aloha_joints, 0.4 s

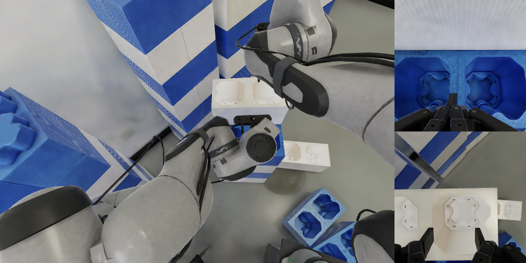R joints 26 10 2 -101 -3 119 15, 578 -5 878, 15 4 -99, 24 -97 0, 62. L joints 31 -23 -78 -151 -2 157 -63, 384 14 713, 41 11 -91, 26 -96 0, 0. Camera 69 -1 1468, 36 28 -89, 32 -93 -16
[0.533, -0.405, -1.363, -2.641, -0.030, 2.748, -1.108, 0.00, 0.460, 0.172, 0.043, -1.763, -0.048, 2.081, 0.262, 0.71]

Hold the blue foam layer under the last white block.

[0.534, -0.405, -1.364, -2.641, -0.029, 2.749, -1.109, 0.00, 0.523, 0.235, 0.084, -1.696, -0.069, 2.056, 0.344, 0.70]
